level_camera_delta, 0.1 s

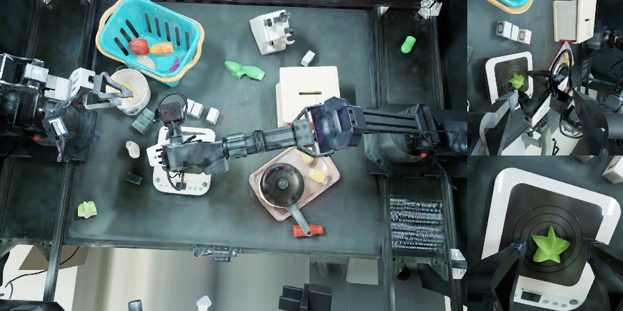R -127 887 215, -5 94 33, 98 -2 21, 61. L -242 707 286, 79 61 -5, 61 -79 -5, 62. Camera 942, 0 98 22, 100 0 0

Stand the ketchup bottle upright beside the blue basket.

R508469475499491505501 L500500500500500500500
